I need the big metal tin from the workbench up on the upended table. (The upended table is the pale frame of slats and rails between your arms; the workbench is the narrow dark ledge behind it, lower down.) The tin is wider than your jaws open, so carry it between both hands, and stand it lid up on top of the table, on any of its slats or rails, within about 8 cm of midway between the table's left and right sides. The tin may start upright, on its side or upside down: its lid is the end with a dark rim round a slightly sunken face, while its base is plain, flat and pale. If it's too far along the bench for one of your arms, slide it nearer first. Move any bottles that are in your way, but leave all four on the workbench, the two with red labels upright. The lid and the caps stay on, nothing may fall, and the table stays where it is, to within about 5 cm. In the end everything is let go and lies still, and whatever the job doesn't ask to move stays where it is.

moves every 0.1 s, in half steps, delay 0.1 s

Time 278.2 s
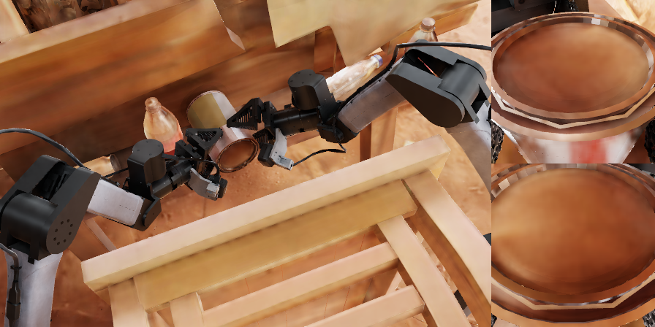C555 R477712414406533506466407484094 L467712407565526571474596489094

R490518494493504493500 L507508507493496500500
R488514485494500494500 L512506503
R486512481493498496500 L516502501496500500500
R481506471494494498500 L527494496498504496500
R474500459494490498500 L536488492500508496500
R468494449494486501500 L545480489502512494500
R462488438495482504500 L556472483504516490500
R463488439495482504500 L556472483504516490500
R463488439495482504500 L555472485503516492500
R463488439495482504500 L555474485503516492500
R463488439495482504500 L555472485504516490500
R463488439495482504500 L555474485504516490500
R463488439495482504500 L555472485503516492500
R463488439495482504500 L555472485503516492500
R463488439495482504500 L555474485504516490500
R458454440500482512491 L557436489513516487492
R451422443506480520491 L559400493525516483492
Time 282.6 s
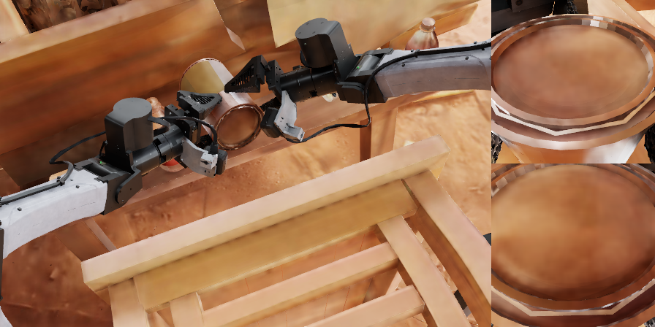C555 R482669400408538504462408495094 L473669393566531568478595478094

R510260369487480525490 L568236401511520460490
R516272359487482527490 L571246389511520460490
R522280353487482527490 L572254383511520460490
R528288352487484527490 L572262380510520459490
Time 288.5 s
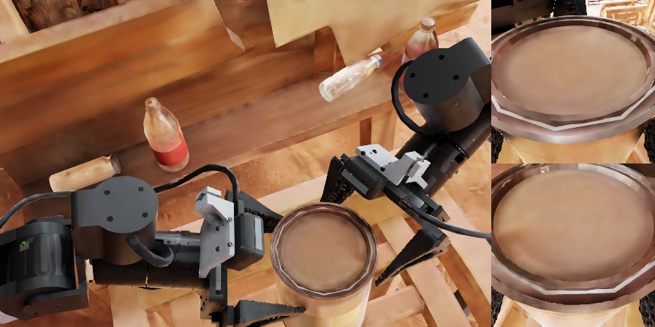C555 R517623304433549444438505578094 L503623300596528503503500400094

R574444552 L403444493
R576454544 L412452496
R564476529 L441480500
R552492519503496495500 L461500501500500507500
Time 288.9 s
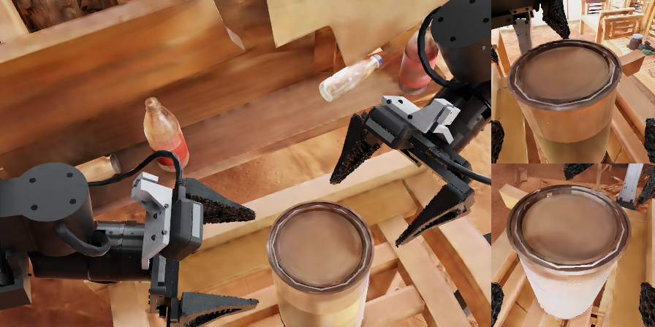C555 R521615310431547445439504579094 L493614299597524503503501400094

R542500512 L473510502500500507500
R535498513 L476506504498498506500
R532492513 L476502504
R529490514 L478500505
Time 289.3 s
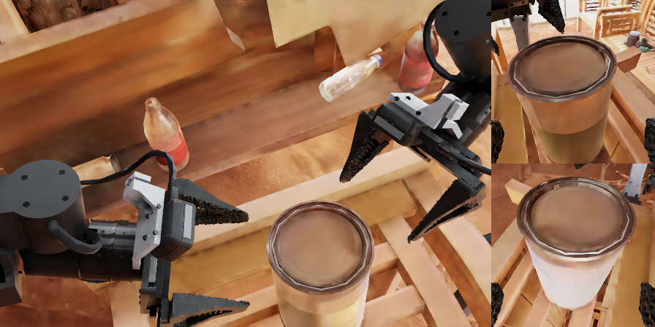C555 R524615311434549443438506578094 L491614299597525501501500400094

R526490514 L478498505
R526490514 L478498505
R526492514 L478498505
R526492514 L478498505
R526492514 L478498505
R526492514 L478498505
R525492513 L478498505
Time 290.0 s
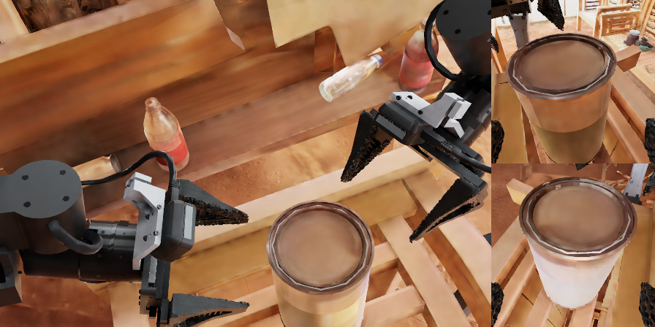C555 R525615311434549443437506578094 L491614298597526501501500400094

R525492513 L480496506
R524492511 L483492504
R524490511 L490492501
R522490510 L494496501
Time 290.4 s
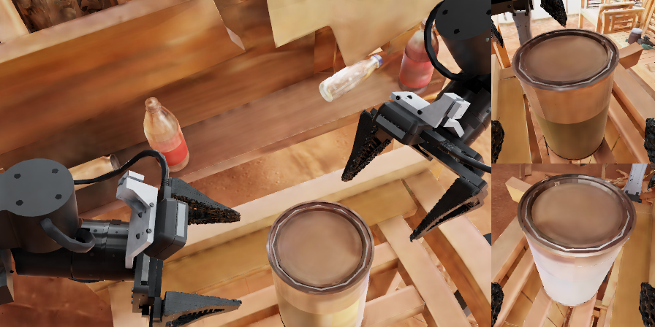C555 R525615311434550443438506578094 L489615299596527502503500400094

R522490510 L494498501
R522490510 L496498502
R522490510 L497498501
R524488511 L497496501
R522490510 L497498501
R522488510 L497496501
R522488510 L496496500
R522488510 L497496501
R522490510 L497496501
R522488510 L497496501
R521490508 L497496501
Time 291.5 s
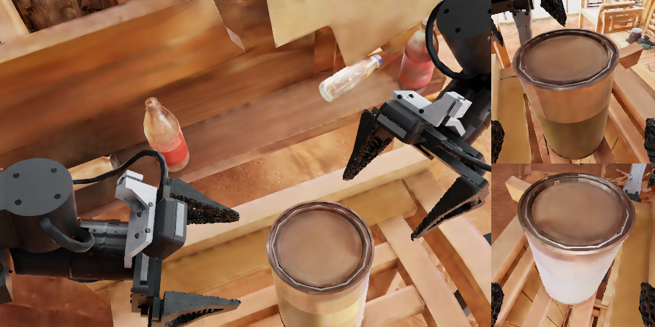C555 R526615311434550444438506578094 L489615299596527503503499400094

R516494505 L497496501
R513496506 L497496501
R513496506 L497496501
R513496506 L497496501
R513496506
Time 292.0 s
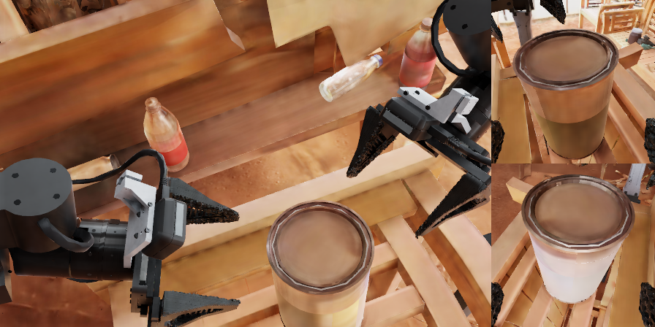C555 R526614312434549444438505578094 L489614299596527503503500400094

R513496506
R513496506
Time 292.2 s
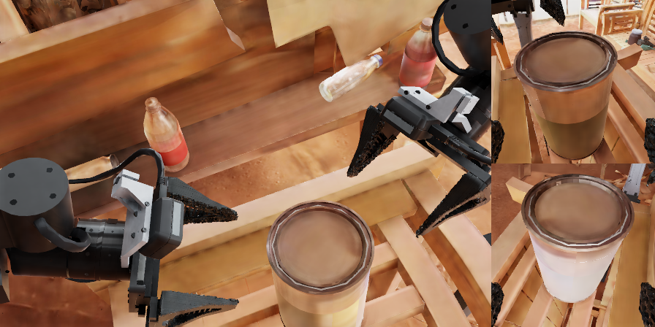C555 R526614312434549444438505578094 L489614299596527503503500400094

done
